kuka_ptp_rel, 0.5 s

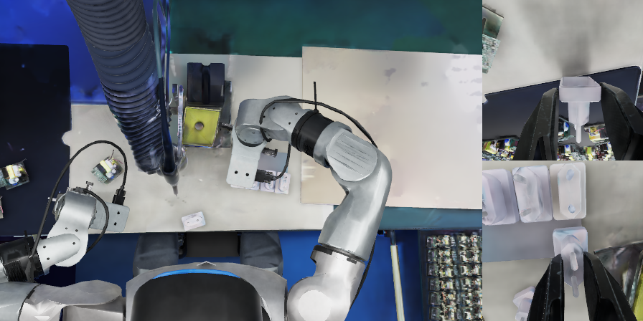R joints -87 -38 103 16 0 -29 58, 244 -73 39, -17 3 -98, 22 98 0, 13. L joints -21 83 -63 -50 49 58 -80, 145 251 36, 8 32 -94, -96 26 1, 28. Camera 142 -4 857, 10 -8 -99, -1 -100 8

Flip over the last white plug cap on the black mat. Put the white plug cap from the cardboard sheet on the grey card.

R: PTP_REL {A1 1.18, A2 0.63, A3 0.27, A4 -0.23, A5 -1.20, A6 1.10, A7 -1.18}
R: GRIP(11.3)
L: PTP_REL {A1 -1.38, A2 -7.27, A3 -5.43, A4 1.84, A5 10.83, A6 3.76, A7 -7.11}
L: GRIP(25.1)
